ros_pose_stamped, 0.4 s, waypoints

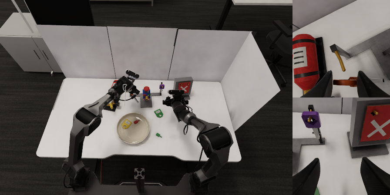R 431 -182 161, 80 6 -59, 6 -100 -1, 51. L 488 89 161, 51 2 -86, -34 -92 -22, 29. Camera -153 -35 1028, 55 2 -83, 5 -100 1
right_pose: {position: {x: 0.4310, y: -0.1817, z: 0.1615}, orientation: {x: -0.891, y: -0.026, z: -0.452, w: 0.019}}
right_gripper: {position: 0.0510}
left_pose: {position: {x: 0.4879, y: 0.0895, z: 0.1614}, orientation: {x: -0.944, y: 0.194, z: -0.258, w: 0.062}}
left_gripper: {position: 0.0291}

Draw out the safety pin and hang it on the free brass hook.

right_pose: {position: {x: 0.4311, y: -0.1817, z: 0.1614}, orientation: {x: -0.891, y: -0.027, z: -0.452, w: 0.018}}
right_gripper: {position: 0.0504}
left_pose: {position: {x: 0.4926, y: 0.0915, z: 0.1622}, orientation: {x: -0.943, y: 0.191, z: -0.264, w: 0.064}}
left_gripper: {position: 0.0226}
